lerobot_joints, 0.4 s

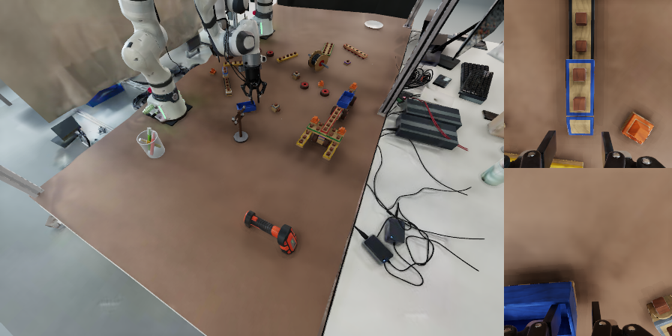R joints 20 12 19 -145 -51 146 -46, 369 -281 48, 25 -27 -93, 76 65 1, 33. L joints -89 25 1 -115 0 140 -37, 34 -81 90, 0 -2 -100, -76 -65 1, 46. Camera 821 -1087 765, -29 48 -83, 87 49 -2
{"right_j1.pos": 20.2, "right_j2.pos": 11.8, "right_j3.pos": 18.5, "right_j4.pos": -144.6, "right_j5.pos": -50.7, "right_j6.pos": 146.4, "right_j7.pos": -46.3, "right_grip.pos": 38, "left_j1.pos": -89.2, "left_j2.pos": 24.9, "left_j3.pos": 1.3, "left_j4.pos": -115.1, "left_j5.pos": 0.2, "left_j6.pos": 140.2, "left_j7.pos": -37.3, "left_grip.pos": 52}

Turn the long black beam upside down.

{"right_j1.pos": 19.1, "right_j2.pos": 3.6, "right_j3.pos": 19.0, "right_j4.pos": -149.5, "right_j5.pos": -38.1, "right_j6.pos": 147.8, "right_j7.pos": -42.7, "right_grip.pos": 85, "left_j1.pos": -89.2, "left_j2.pos": 24.9, "left_j3.pos": 1.3, "left_j4.pos": -115.1, "left_j5.pos": 0.2, "left_j6.pos": 140.2, "left_j7.pos": -37.3, "left_grip.pos": 51}
